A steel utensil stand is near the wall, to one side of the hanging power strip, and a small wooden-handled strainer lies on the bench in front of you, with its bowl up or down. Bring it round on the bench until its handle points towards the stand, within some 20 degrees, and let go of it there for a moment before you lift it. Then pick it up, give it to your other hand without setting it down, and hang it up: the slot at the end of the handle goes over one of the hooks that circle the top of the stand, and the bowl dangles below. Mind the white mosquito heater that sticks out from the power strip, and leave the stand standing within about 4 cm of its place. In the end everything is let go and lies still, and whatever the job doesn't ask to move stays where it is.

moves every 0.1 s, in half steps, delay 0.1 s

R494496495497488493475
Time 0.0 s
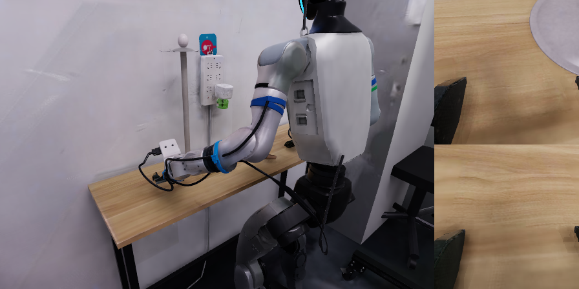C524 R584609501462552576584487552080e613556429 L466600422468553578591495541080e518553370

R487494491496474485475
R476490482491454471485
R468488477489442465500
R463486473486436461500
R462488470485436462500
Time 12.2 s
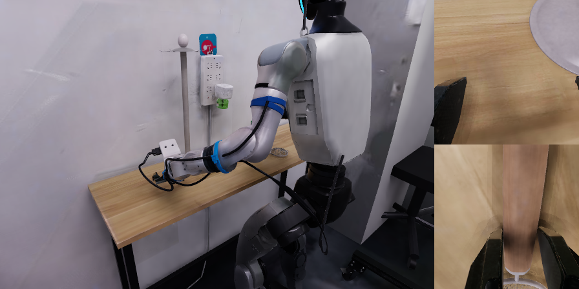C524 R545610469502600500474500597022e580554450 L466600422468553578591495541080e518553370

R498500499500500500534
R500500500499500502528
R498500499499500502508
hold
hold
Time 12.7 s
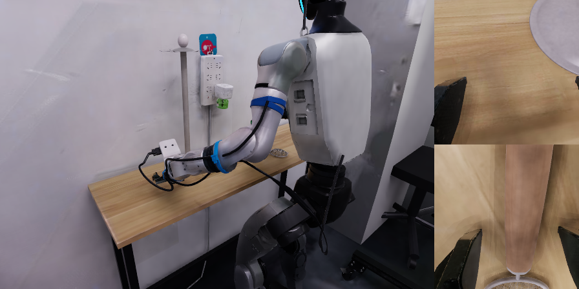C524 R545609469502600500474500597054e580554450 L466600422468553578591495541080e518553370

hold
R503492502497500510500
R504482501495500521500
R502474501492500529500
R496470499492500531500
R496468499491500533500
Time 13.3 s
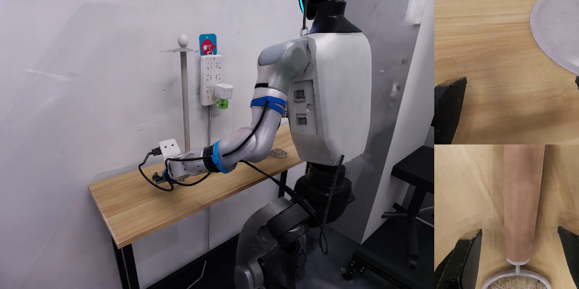C524 R546607470491600498475500597054e586555450 L466600422468553578591495541080e518553370

R497468498491500533500
R496478499494498523500
R494486501496498512500
R497496500
hold
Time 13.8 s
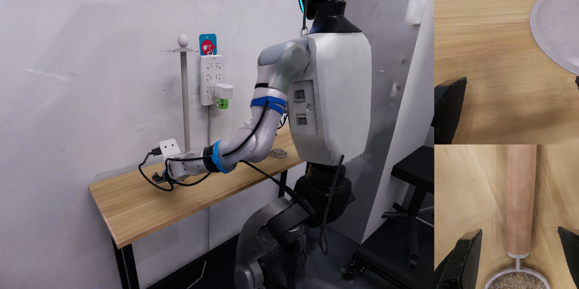C524 R545603469475597492474501597054e593556449 L466600422468553578591495541080e518553370

hold
hold
R500510503500502500500
R500520503500504500500
R500528503
R503528500
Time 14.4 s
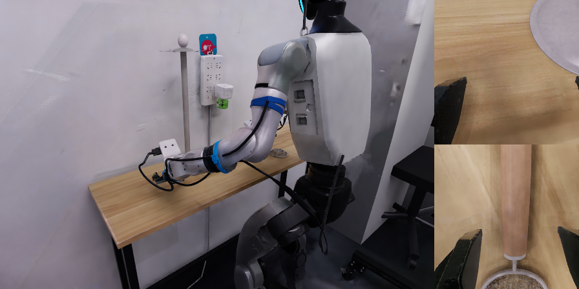C524 R545605470475597493475500597054e592556449 L466600422468553578591495541080e518553370

R503526500
R502524497
R502516497500502500460
R501508496500500500460
R502504497500500500460
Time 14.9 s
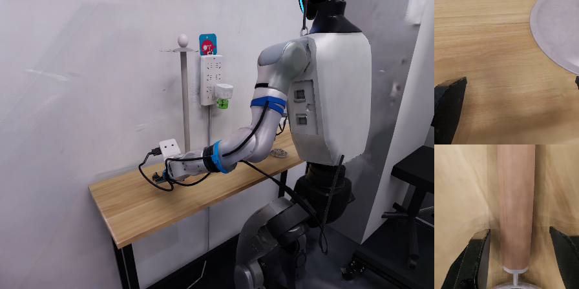C524 R545609470475597494476500597032e592557448 L466600422468553578591495541080e518553370

R501502498498500499478
R500502497498500499479
R500502497498500499479
R500502497500500500479
hold
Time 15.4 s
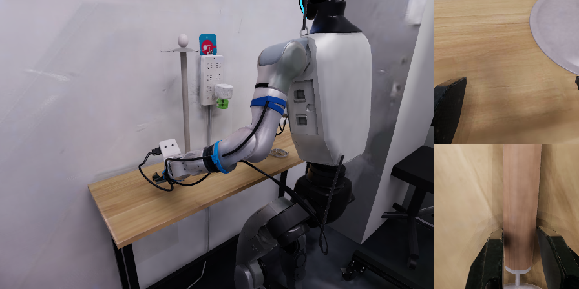C524 R545609470475597493476500597022e592557448 L466600422468553578591495541080e518553369

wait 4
R501482498 L517482497509510501475
R501462498 L534464495516520504475
R499434492495498506490 L556432491531534508485
R497418493495496511490 L567408492539544511500
R492412484486492527490 L576396493545550513500
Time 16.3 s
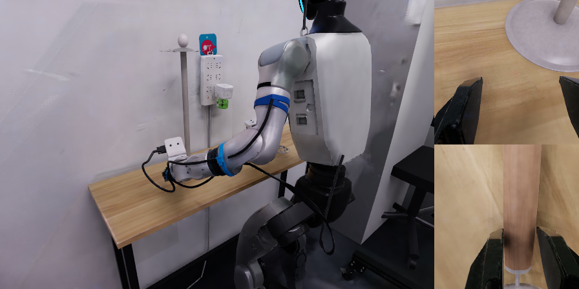C524 R545602469473596491476502597022e594556449 L473595420478545587596493528055e521552365

R489416475478490538490 L580394496545550513500
R485418467470490552490e546494504 L580398501544548507500
R483418466466488557490e547494499 L581400507542546503500
R481418462465486559490 L582404517538546498500
R478416459463484562490 L581406524535544496500
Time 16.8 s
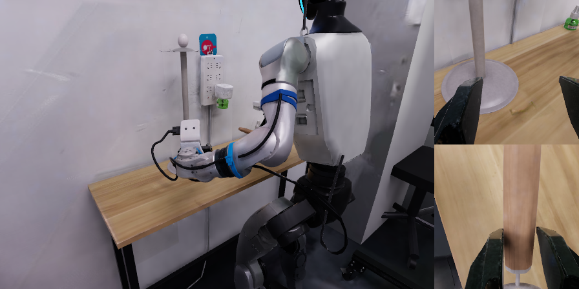C524 R543586463447580472468511594022e602555450 L491574420512514598599495489055e525549359

R483418466466486561490 L586412535530544489500
R486416465466486561490e523500485 L587416543524542483500
R489418465467486560490e521498491 L588418549522544479500
R490418463464484560490 L587420550521542478500
R486416461463484562490 L586420552522542476500
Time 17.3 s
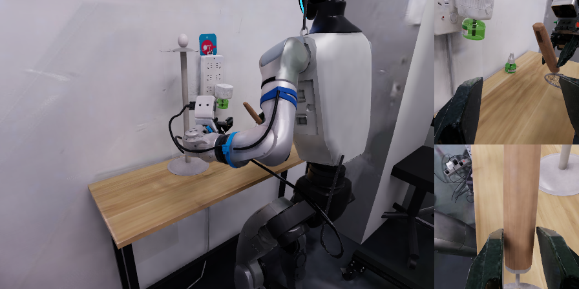C524 R539570455424541450452517586022e606556445 L508555429543492590590493456055e524548359

R490418463463486562490 L587420553522542476500
R495426466467486555490e501502488 L581426548520540480500
R497432470470488552490e505500496 L576434545517538480500
R499446474476488540490 L560448533512530484500
R496456478478490534490 L548460525509522484500
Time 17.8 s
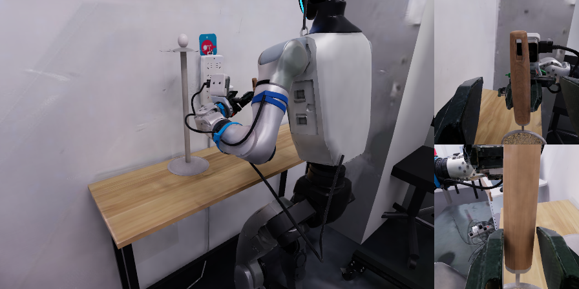C524 R536554448422496438438514577022e605557442 L525539440565472571572491431055e519551366

R501476486487494518490 L528478513504512491500
R501488491493496510490e505498504 L514490505502506494500
R504494495e510496507 L504496501
R502496497 L503496500
R502496497 L503496500
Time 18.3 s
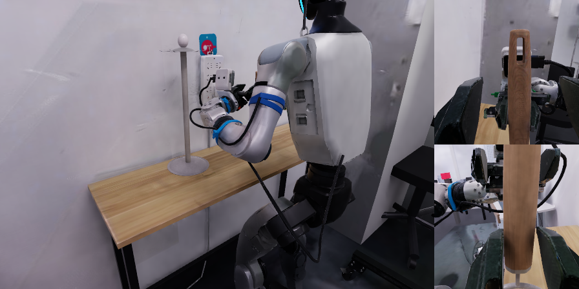C524 R536551445425483436435512575022e604557441 L529536443568468566567490426055e517553370

R502498497 L503496500
R502498497
hold
hold
hold
hold
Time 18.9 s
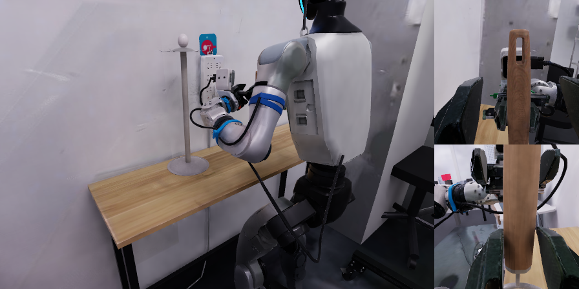C524 R536550445425483436434512574022e604557441 L529536443568467565566490426055e517553370

hold
hold
hold
L516502516
L531504532
L537506534
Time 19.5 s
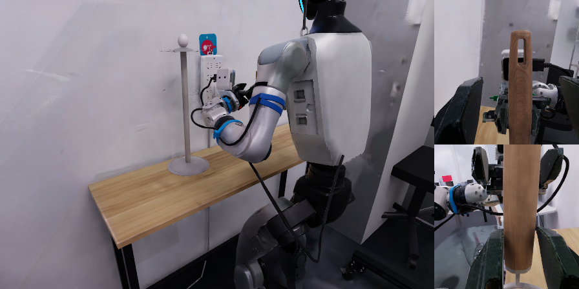C524 R536550445425482436434512574022e604557441 L531535444568466565566489426055e518553370

L532508528
L525506520
L522504518
L515504511499500502460
L509504504499500502460
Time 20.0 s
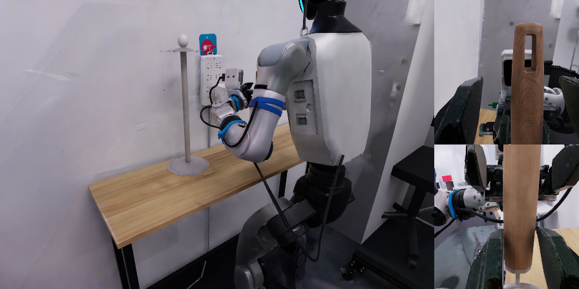C524 R536550445425482436434512574022e604557441 L536536450568466566566489426042e519555375

L504502501500500503460
L502502501500500503478
L502502501499500502479
L500502500500500500479
L502502501499500502479
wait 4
R500500500500500500534
R500500500500500500534
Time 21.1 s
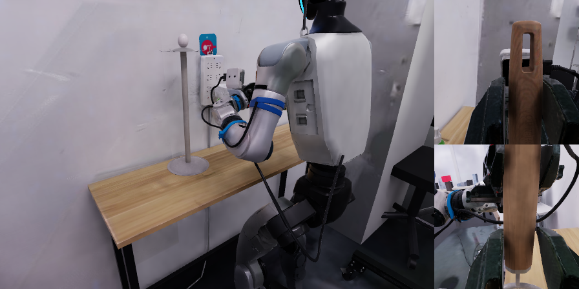C524 R536550445425482436434512574024e604557441 L537536450568467566566489426022e519555375

R499500502500500500528
R499500502500502500509
hold
hold
hold
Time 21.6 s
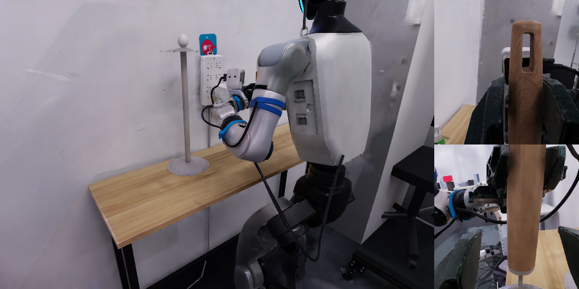C524 R536550445425482436434513574055e605557441 L537536450568468566566489426022e519555375

hold
R511502513500506500500 L488500489
R522506524500512500500 L475500480
R540514541500526500500 L447494467503492500490
R550518551502536501500e554484480 L426488462503486500490
R555524557502546501500e556482474 L408480461503478500490
R553526560502550504500 L400474465503474502490
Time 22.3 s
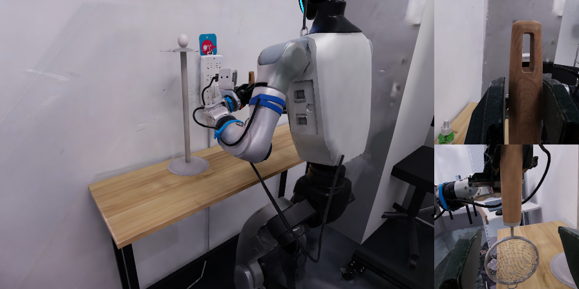C524 R543554451416483449446514583055e610556437 L529535444566468568569491428022e518553370

R548524557501548506500 L394470466503470502490
R546524556503546502500 L392470464505468504490
R537520544502536501500 L390470465506468502490
R531516535502530501500e517492487 L389472467505468504490
R519510521500516500500e516492499 L387472468503468502490
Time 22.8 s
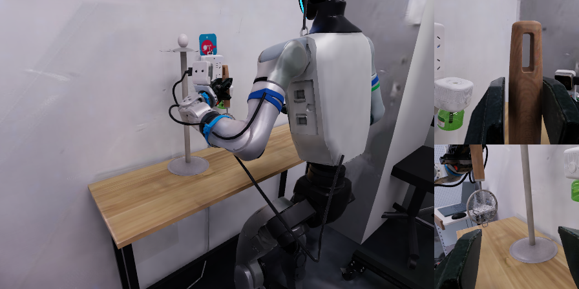C524 R552559461404482477474513596055e616554431 L508530437553468579582495443022e514548365

R510506510500508500500 L387472468503470502490
R502502504 L387472473505470504490
R503502502 L384474476503470502490
L390476478503472502490
L398478478502474501490
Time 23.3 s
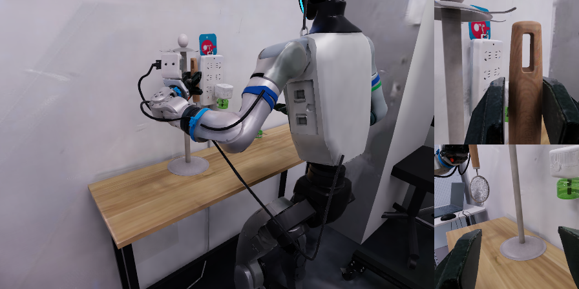C524 R553560463403482481479512597055e618553431 L486525432537467587592499460022e508544366

Re511492508 L418482480503478500490
Re513492509 L436486483502482501490
L462492488502488501490
L477494491500492503490
L489494495
